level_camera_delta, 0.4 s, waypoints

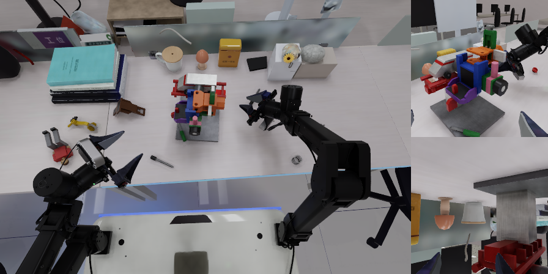R 161 694 438, -66 51 55, -65 -3 -76, 46. L -199 543 204, 74 0 67, 67 1 -74, 86. Camera 793, 1 92 39, 100 -1 0

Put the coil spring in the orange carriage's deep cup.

R573541453470511450499 L500500500500500500501
